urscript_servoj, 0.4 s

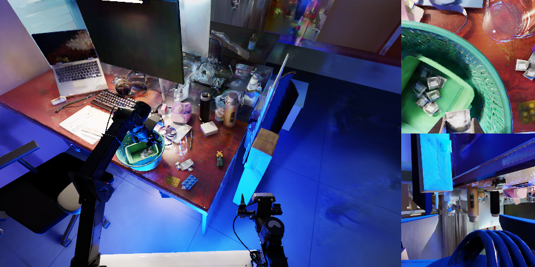R joints -3 3 0 -11 -3 1, 238 -301 88, 96 1 -27, 0 100 4, 88. L joints -18 133 143 -81 3 15, 479 131 154, 27 -16 -95, -55 -84 -2, 19. Camera -58 -69 839, 65 -3 -76, -3 -100 1
servoj([-0.0453, 0.0476, -0.0003, -0.1888, -0.0542, 0.0186]) # right
rq_move(0) # right
servoj([-0.3135, 2.3144, 2.4874, -1.4159, 0.0525, 0.2543]) # left
rq_move(200) # left

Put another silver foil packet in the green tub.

servoj([-0.2087, 2.3686, 2.2464, -1.1395, 0.0453, 0.1726]) # left
rq_move(219) # left
